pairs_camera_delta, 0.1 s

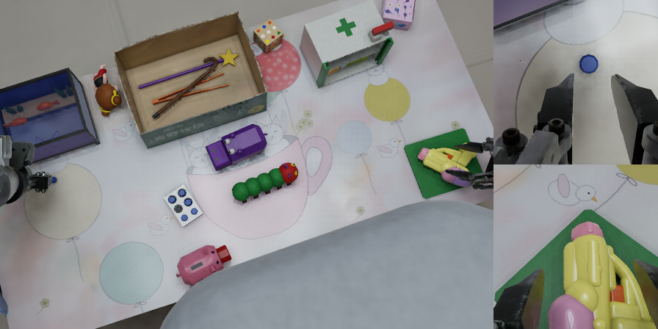R 448 -10 1181, -65 -12 75, 41 -89 21, 58. L -438 30 1186, 1 -4 100, 100 4 -1, 24. Camera 1221, 0 -22 -97

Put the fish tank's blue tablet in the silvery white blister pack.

R: position x=+0 y=+1 z=+1 grip=+1 | L: position x=-1 y=+1 z=+9 rotation rx=+0.0 ry=-0.1 rz=+0.0 grip=+1
